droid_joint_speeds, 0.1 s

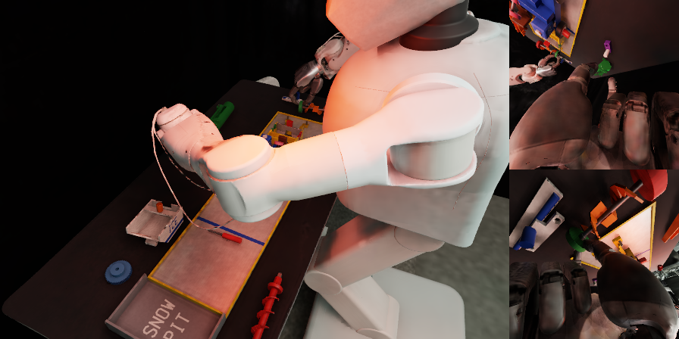R joints 37 -81 19 81 -107 -15 21, 347 -456 43, 0 16 -99, -100 -1 0, 9, tips -47 -84 192, -45 -101 193, -28 -77 96, -8 -81 90, 9 -89 81. L joints 83 -26 -5 64 -83 9 3, 558 -25 144, -11 -48 -87, 97 -23 1, 31, tips -54 73 195, -52 113 196, -29 79 95, -10 81 92, 9 87 82. Camera 94 682 765, 27 -68 -68, -93 -36 0

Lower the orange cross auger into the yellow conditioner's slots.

[-0.01, 0.00, 0.00, 0.00, 0.01, -0.02, 0.01, 1.00, 0.000, 0.000, 0.000, 0.000, 0.000, 0.000, 0.000, 0.000, 0.000, 0.000, 0.000, 0.000, 0.000, 0.000, 0.000, 0.00, 0.00, 0.00, 0.00, 0.00, 0.00, 0.00, 0.66, 0.000, 0.000, 0.000, 0.000, 0.000, 0.000, 0.000, 0.000, 0.000, 0.000, 0.000, 0.000, 0.000, 0.000, 0.000]
